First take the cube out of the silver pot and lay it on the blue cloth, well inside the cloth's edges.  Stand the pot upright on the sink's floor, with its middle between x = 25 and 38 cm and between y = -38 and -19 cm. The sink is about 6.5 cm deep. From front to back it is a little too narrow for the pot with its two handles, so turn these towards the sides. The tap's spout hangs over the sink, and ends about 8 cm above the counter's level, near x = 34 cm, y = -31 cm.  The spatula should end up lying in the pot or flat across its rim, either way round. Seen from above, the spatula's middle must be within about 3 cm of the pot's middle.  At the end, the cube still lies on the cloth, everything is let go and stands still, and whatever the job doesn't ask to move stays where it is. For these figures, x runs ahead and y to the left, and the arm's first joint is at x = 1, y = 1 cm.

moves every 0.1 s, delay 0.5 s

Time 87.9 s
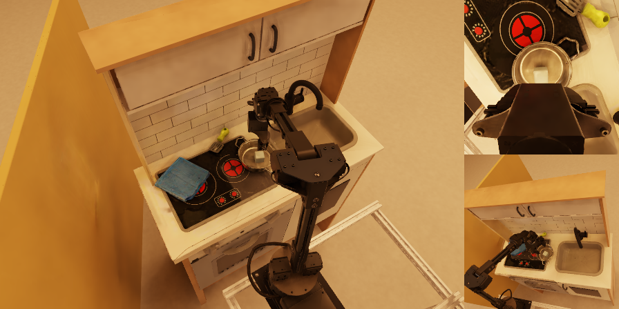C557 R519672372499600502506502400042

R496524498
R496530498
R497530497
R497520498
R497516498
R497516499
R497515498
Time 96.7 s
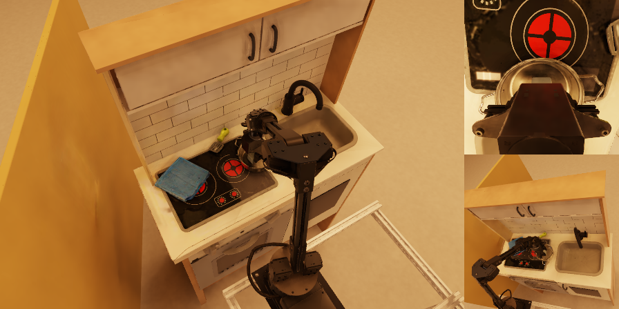C557 R516690372499600503558503418024

R499504498
R499503498
R499503499
R499503499
R499502499
R500502499
R500502499
R500502499
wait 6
R501483500
R502465501
R490459498501504500490
R478457497504509501490
R468467496505510501490
R465479494504511501490
R466486492503510501490
R465487492503510501490
R465488492503510501490
R464489492503510501490
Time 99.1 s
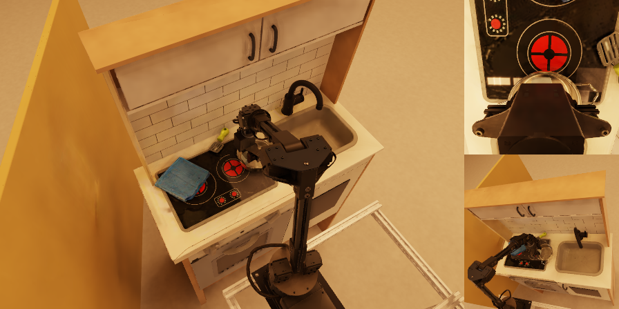C557 R510683368500600498550498413024

R465490492503510501490
R465491492502510501490
R465491492502510501490
R466494492502510501490
R470496493502509501490
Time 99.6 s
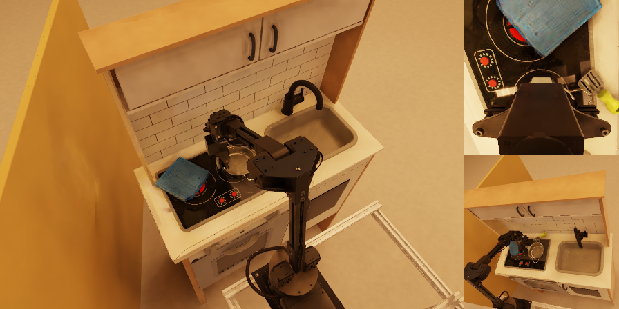C557 R493682362500600500530500405024

R475497495502507501490
R481494499502505502490
R489497503503503502490
R494499506503502502490
R496499506503501502490
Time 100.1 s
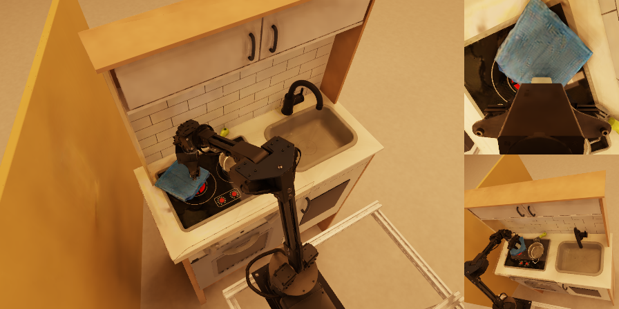C557 R476684356500600500510500401024

R497497507503501502490
R497498506502501502490
R497499506
R497501506
R498502505
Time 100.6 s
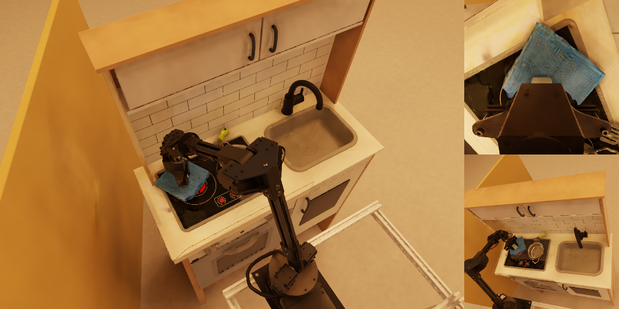C557 R470688353501600499504499400024

R498502505
R499500505502501501514
R499500504501501501514
R501500504500500500510
R500491506
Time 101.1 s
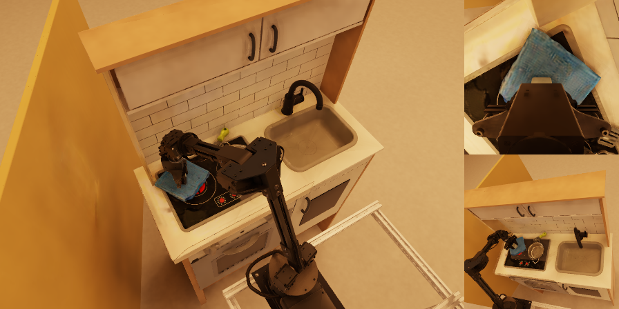C557 R468688354499600501503501400024

R500491506
R501493505
R500494503
R500495503
R500496502
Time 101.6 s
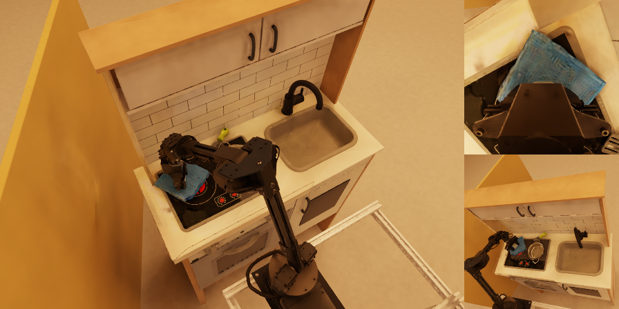C557 R467691354499600500503500400036

R500498501
R500498501
R500498501
hold
R501480502
R503462504
R515465506503501501500
R528479506505501501500
R529492503504501500500
R532498503504500499500
R534500504505499500500
R535501504504501500500
R536501504505501499495
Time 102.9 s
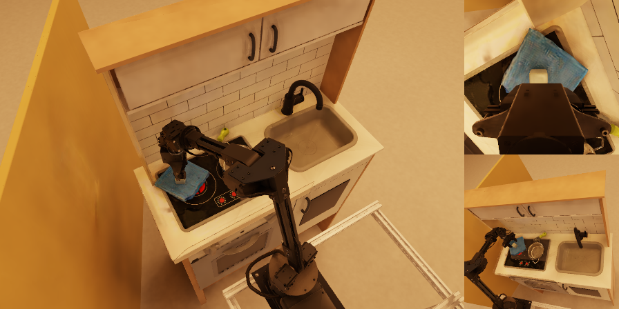C557 R472680355498600502502502400037

R538501504505501499495
R536501503504501500500
R536501504505501500500
R535501504505500499500
R533501502504501499500
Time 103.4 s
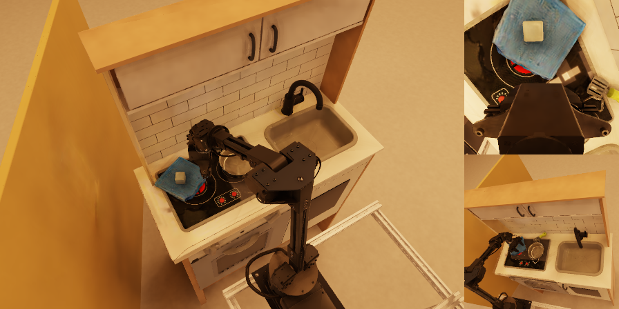C557 R486679357499600508501508400036

R522501502503501500500
R518501502503500500495
R517501501502500500495
R516501501502500500500
R514501501
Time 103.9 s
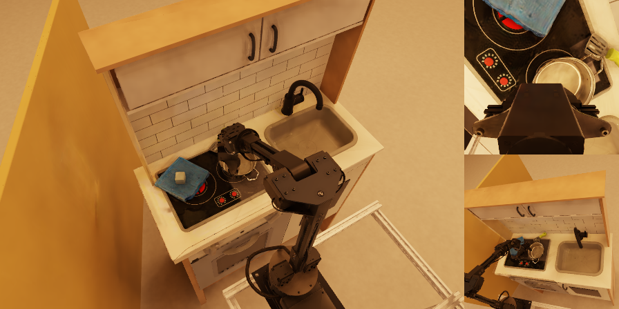C557 R503680358499599514500514401033

R511502500502500499500
R509501500
R508501500
R509501501
R509501500502500500500
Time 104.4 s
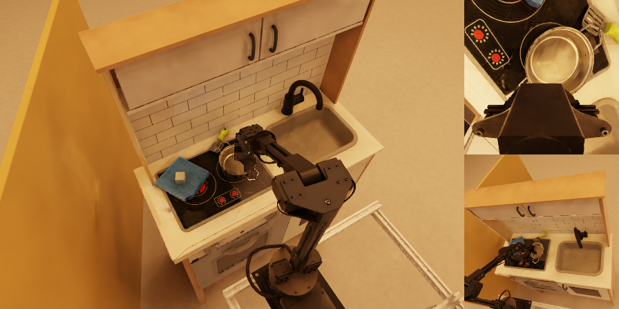C557 R512680359499598518501518402028

R506501500
R503501499
hold
hold
hold
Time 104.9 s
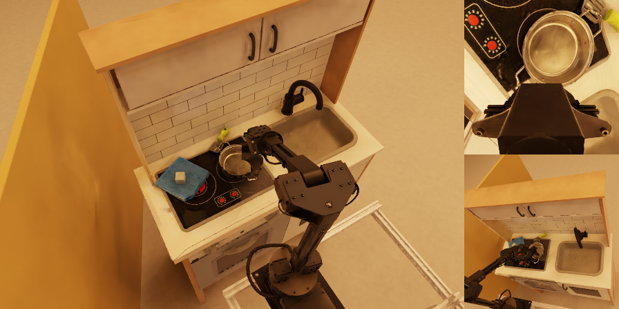C557 R516680360500598520500520402028

R487503495500503500500
R473505490500506500500
R476504492
R475505491500500499500
R476507490500504499500
R478506491500501500500
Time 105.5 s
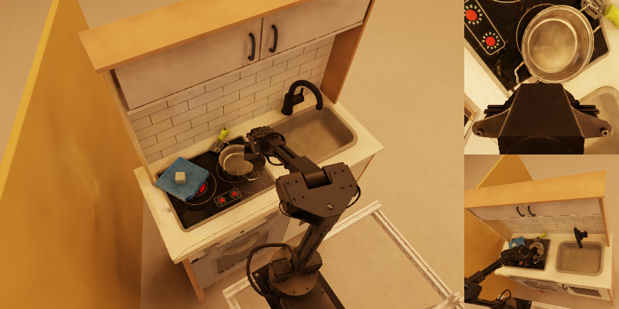C557 R516680360500598521495521402028

R488514495
R495518499
R498519498498500498500
R498513498
R499511499
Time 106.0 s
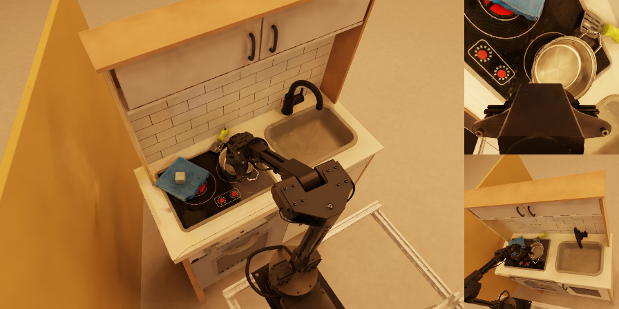C557 R506681356500597523488523403028

R499511499
R499511499
R500512499
R500512500
R500510499
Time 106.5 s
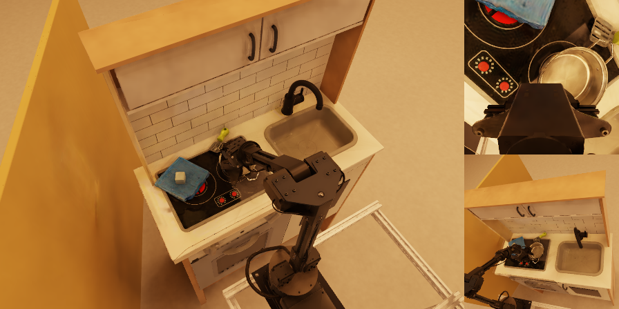C557 R504686356500597522487522403028

R500507499498500499471
R500505499499499499471
R500504498499499499485
R500504498499500499494
R500504499499500499494
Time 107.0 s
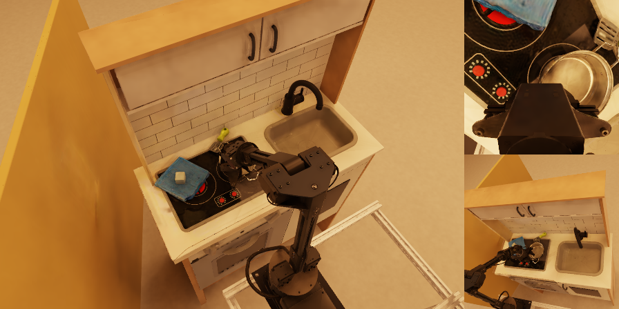C557 R503690357500597522488522403028

R500503499499500499494
R500503499
R500503499
R500503499
R500502499
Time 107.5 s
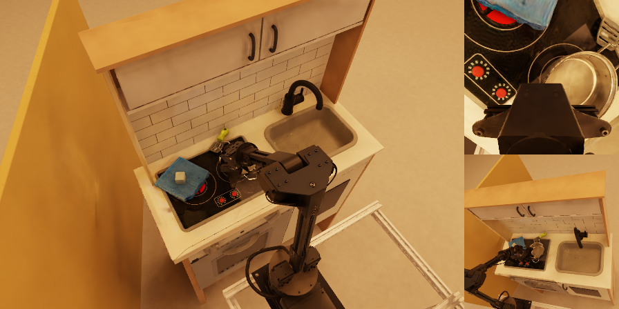C557 R503690357501598522488522403006

R500502499
hold
hold
R500483500
R501464501499501500494
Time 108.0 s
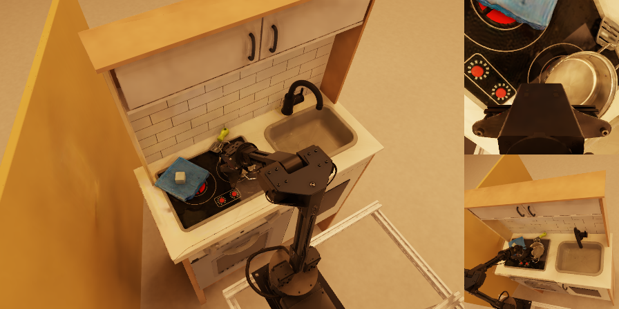C557 R503690357501597522488522403006

R508462508500508501494
R513467518503516504494
R518478522503520504494
R522486521501521503494
R521490521501521503494
R522492520501521502494
R522494519500521502494
R522494519501521502494
